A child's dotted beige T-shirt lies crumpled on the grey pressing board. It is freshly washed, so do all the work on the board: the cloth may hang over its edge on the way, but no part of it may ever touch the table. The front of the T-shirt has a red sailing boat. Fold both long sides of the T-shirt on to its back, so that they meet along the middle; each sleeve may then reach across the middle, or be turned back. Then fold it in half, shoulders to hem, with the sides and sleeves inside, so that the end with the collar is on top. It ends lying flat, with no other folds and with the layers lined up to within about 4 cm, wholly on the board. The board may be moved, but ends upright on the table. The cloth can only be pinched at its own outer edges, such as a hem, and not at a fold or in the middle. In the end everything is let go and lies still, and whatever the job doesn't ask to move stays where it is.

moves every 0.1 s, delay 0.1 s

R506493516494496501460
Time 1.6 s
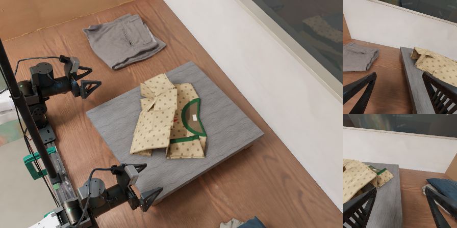C553 R487760389586505551551490415094 L430769496588514545547479414094

R511487532488493502460
R517481552479488504466
R522467560477486500485
R526463566476484497493
R527467569476481496500
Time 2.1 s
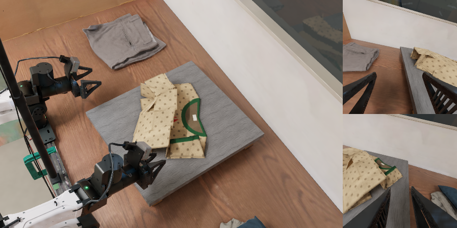C553 R493757410574528562567476430040 L430769496588514545547479414094

R526475572477478495500
R525481574477475495500
R522488577479472495500
R522492579481471495500
R520501578483469496500
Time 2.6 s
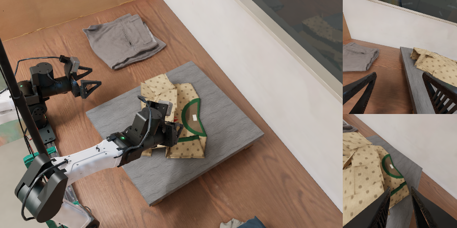C553 R506758439553554565584460465040 L430769496588514545547479414094

R520506578484469497500
R519512576486468497500
R518517575488468496500
R517523572490468497500
R516527571491469497500
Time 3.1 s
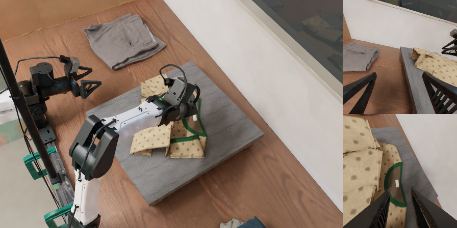C553 R515770467526573563591460508040 L430769496588514545547479414094

R513525563494472498500
R510521554497475497500
R505507536501482497500
R501496522504489497500
R497490512504493498500
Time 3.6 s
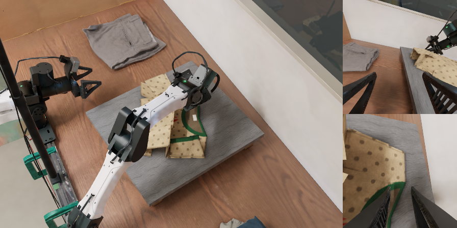C553 R520781484510579561586463534040 L430769496588514545547479414094

R497490509504496498500
R497493507503497499500
R497495507502497500500
R497495506502498500500
R498497505
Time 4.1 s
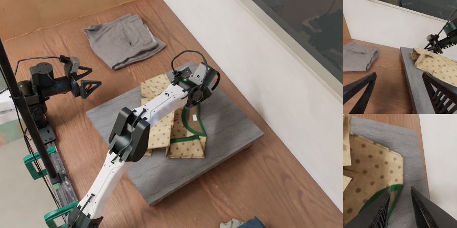C553 R520778485509577563585460536040 L430769496588514545547479414094

R499502502
R500503501
R501502500
R501502500
hold
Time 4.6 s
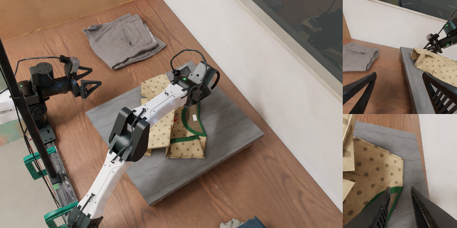C553 R519779486508577563585461536040 L430769496588514545547479414094

hold
hold
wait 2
R502506508501501500485
R502512516501502500485
R501519521500503501493
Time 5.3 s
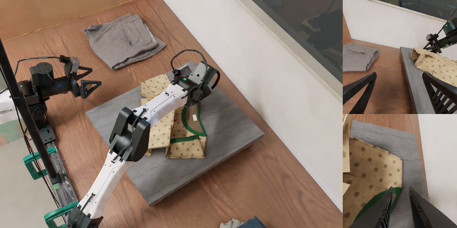C553 R520779488509576565584459536026 L430769496588514545547479414094

R500522522499504502500
R501514513499504501500
R502506504499504501500
R503501498499504501500
R504501497499504500500
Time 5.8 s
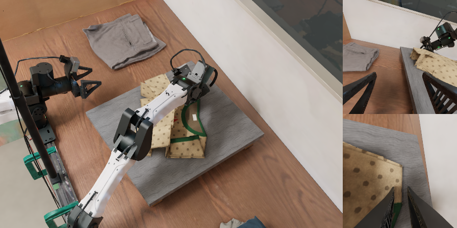C553 R519785494509575565585460535026 L430769496588514545547479414094

R503501497499503500500
R503502497499503500500
R502502497
R501502497
R500502497
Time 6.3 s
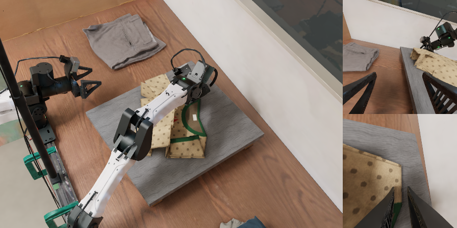C553 R520785494511575565585460533026 L430769496588514545547479414094

R499502497
R498501497
R498501497
R498501497
R499501497
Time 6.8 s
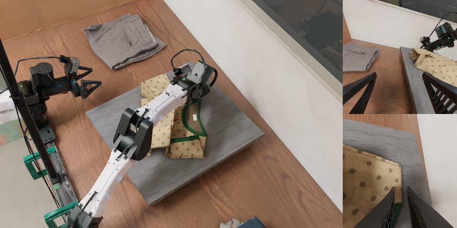C553 R520785494511575565585459533026 L430769496588514545547479414094

R499501498
hold
hold
hold
hold
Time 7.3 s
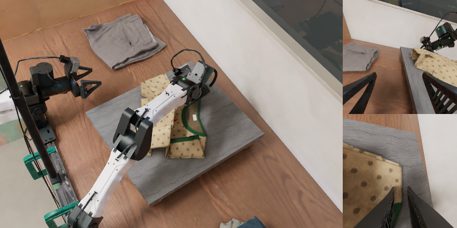C553 R520785494511576565586460533026 L430769496588514545547479414094

R500500500499500500474
R500500500499500500474
R502498502501500499489
R503497503502500499489
R503497503501500499489
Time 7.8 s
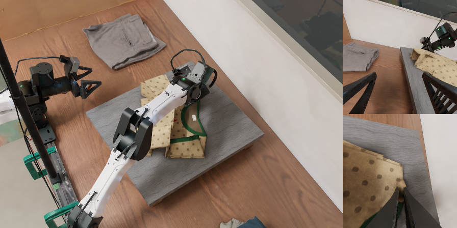C553 R519786493510577563586462534011 L430769496588514545547479414094

R502497503
R502497504
R501500503
R500501502
hold
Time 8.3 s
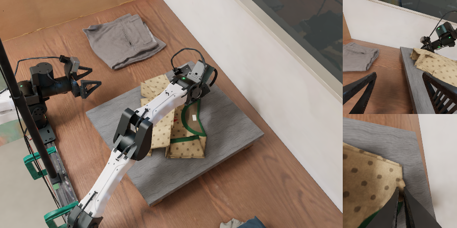C553 R520785494511577563586461533011 L430769496588514545547479414094

hold
hold
hold
hold
hold
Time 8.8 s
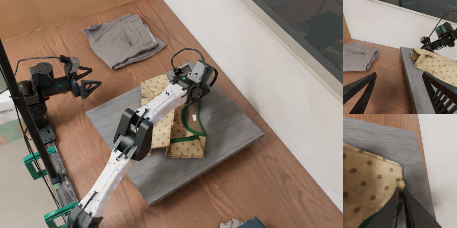C553 R520785494511576564586460533011 L430769496588514545547479414094

hold
R498484499502499498490 L500500500500500500460
R498468498503498495490 L500500500500500500460
R496444495505498490490 L500500500500500500466
R495419493507497486490 L500500500500500500485
R493395489511497480490 L500500500500500500493
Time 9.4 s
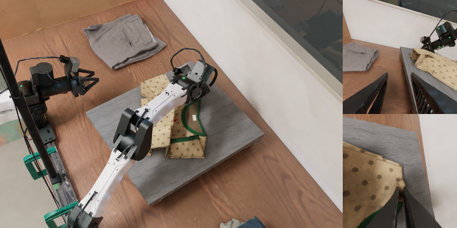C553 R520780493512576564584457534011 L430769496588514545547479414040

R491386486512497476490
R487391481512498474490
R485403477511499474490
R484413472510500474490
R483416469510501474490
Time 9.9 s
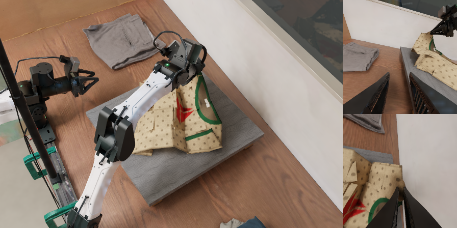C553 R516740489530556577565429527011 L430769496588514545547479414040

R482416466511503472490
R480414464512504471490
R478415461512505471490 L503486507494504500500
R479417459513507471490 L507472513488507501500
R479419458514509470490 L513464518477515499500
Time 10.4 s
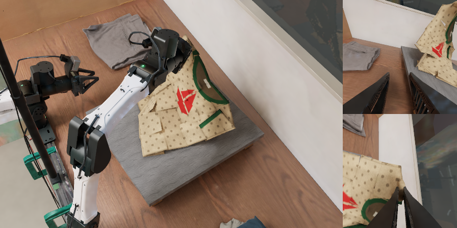C553 R509708479546526585534407510011 L429768501586521547551476418040

R479422457515511470490 L522460515470523495500
R480423457516513470490 L525461513465527491500
R481424457518516471490 L526455508463529487500
R484429461519519473490 L524447508464526483500
R487436464520521475490 L521446510464524482500
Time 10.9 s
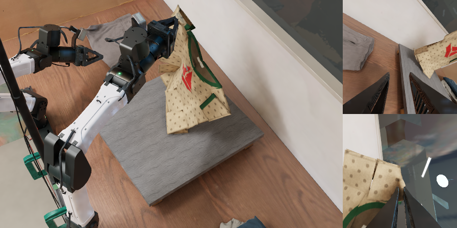C553 R500675468556479580493402479011 L436756514593532519535438430040

R493453471518520480490 L517455507467520484500
R498467476514519485490 L513458505471517485500
R502486483507514493490 L507470499481512489500
R505502492501510498490 L503479496489508492500
R505507495499507501490 L501485495495505495500
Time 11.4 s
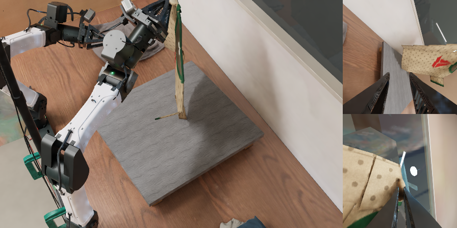C553 R498659462561452563468413464011 L441746518598521495516414451040

R502504495500505501490 L500488498498503497500
R501503494501503501490 L500490499499502497500
R501503494501503501490 L500490500500502497500
R501503495 L500492500
R500500495 L500494501
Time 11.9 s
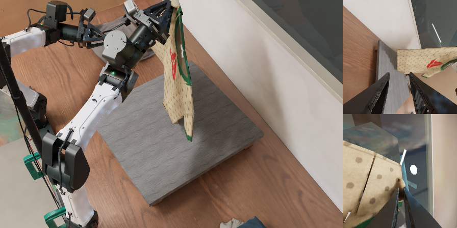C553 R499661462563453561467412466011 L442744517598518492512412454040

R498496495 L500497501
R497495495
R496495495
R497495495
R497494495
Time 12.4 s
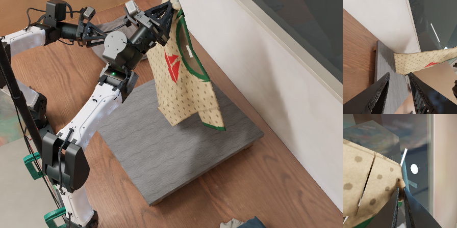C553 R499662462564453561467412466011 L442743518598517491511412453040

R497494496
R498497498
hold
hold
hold
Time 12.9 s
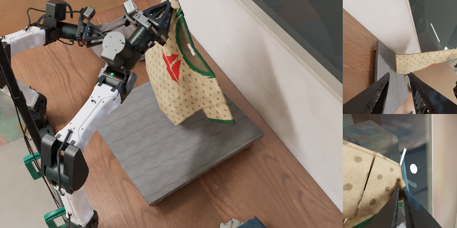C553 R498660461564452560467412465011 L442743518598517491511412453040

hold
hold
hold
hold
hold
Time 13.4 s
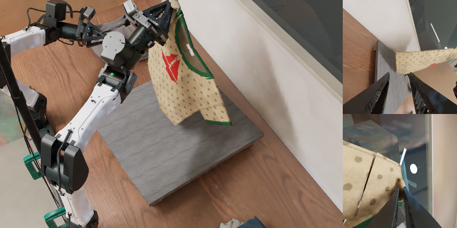C553 R498660461564452560467412465011 L442743518598517491511412453040

hold
hold
hold
hold
hold
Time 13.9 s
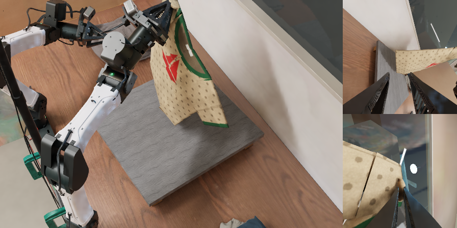C553 R498660461564452560467412465011 L442743518598517491511412453040

hold
hold
hold
hold
hold
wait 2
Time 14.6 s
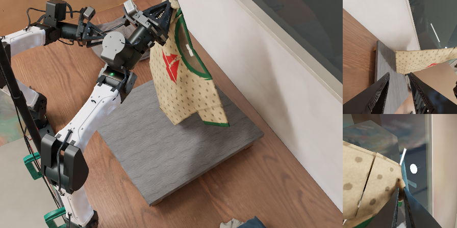C553 R498660461564452560467412465011 L442743518598517491511412453040

hold
hold
hold
hold
hold
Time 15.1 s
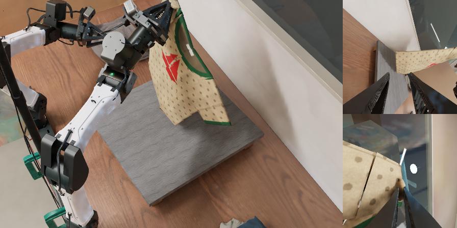C553 R498660461564452560467412465011 L442743518598517491511412453040

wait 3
L513508495502499500500
L526516490503498500500
L541532481498496499500
L548543479492494498500
L548546483487492497500
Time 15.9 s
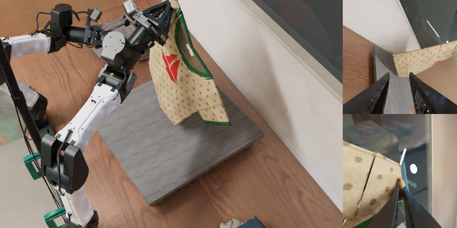C553 R498660461564452560467412465011 L454745513599509491502421438040

L545545487483491496500
L537535494484491498500
L530527499485492501500
L526517502489493502500
L526508501493495501500
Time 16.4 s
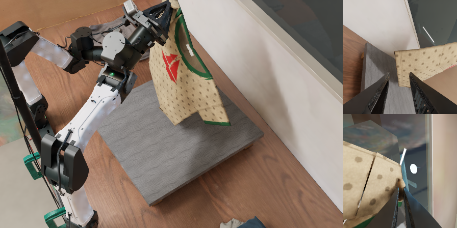C553 R498660461564452560467412465011 L469757509600504496502415448040

L528501502496497500500
L530496502498498499500
L521496501
L511497499
L505497499
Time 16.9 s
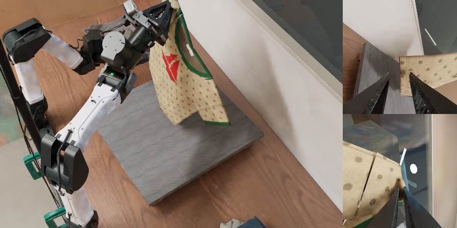C553 R498660461564452560467412465011 L478758509600505498503414449040

L504498498
L504498497
L504498497
L504498497
L502499499
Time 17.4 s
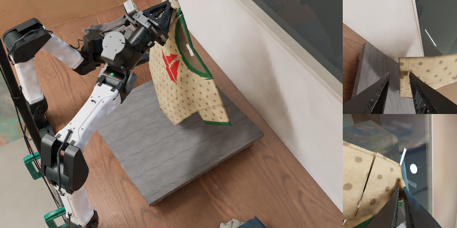C553 R498660461564452560467412465011 L478758509600504499503413450040

hold
hold
hold
hold
L500500500500500500460
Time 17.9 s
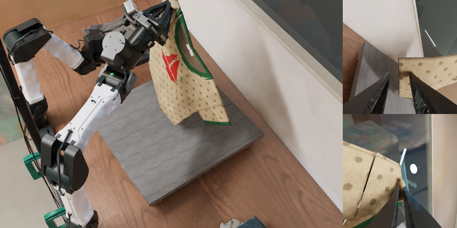C553 R498660461564452560467412465011 L479758509600504499503413451040

L500500500500500500460
L500500500500500500485
L500500500500500500488
L500500500500500500488
L500500500500500500488
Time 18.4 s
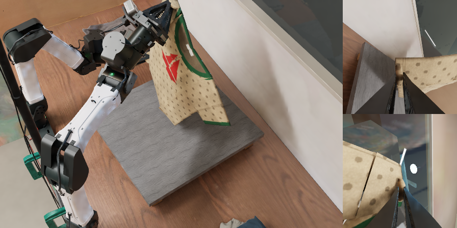C553 R498660461564452560467412465011 L479758509600504499503413451012

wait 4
R509499486505498504490 L496485501506497502490
R517499473510497507490 L492471503511494503490
R525498458516496511490 L488447503521491502490
R528493446520495513490 L487427504528489500490
R526495445523493515490 L486425504531488501490
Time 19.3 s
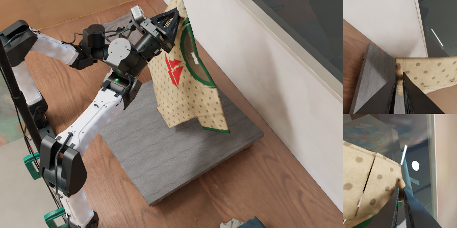C553 R506663451568453556475413458011 L476749509599514506515418445012

R524499448524491515490 L486427504532487501490
R524507454524490516490 L487431503532486503490
R525514457524490517490 L487433502532485504490
R523520460525489517490 L487433499533484504490
R522523460526490517490 L487432498533483504490
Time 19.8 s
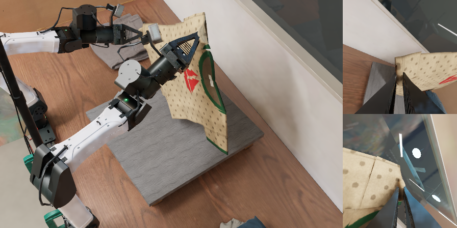C553 R518667432575452546493425434011 L473724507596515523528442423012

R521529462526490518490 L488434495533482505490
R521533463527490518490 L488435494533481506490
R519537466527490518490 L489438491533480507490
R518541469527490519490 L489439490533479507490
R514539475525491517490 L492451491530479507490
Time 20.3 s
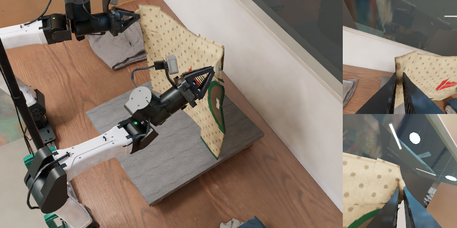C553 R526683417582457539513449415011 L473698498591507542542476413012

R511534478524492515490 L494462494527479509490
R507519485517494510490 L493480502519483508490
R504507490511496506490 L491491508512488506490
R500498493507498502490 L491497510506492504490
R500497494505499501490 L493497505504495502490
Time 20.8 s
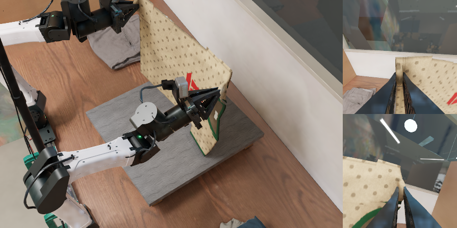C553 R529692413585461536524467409011 L473689495583502556556498417012

R500498494503499501490 L495497503502497501490
R501498495 L496498502
R500499497 L497498501
L497498500
R501502501 L498498500
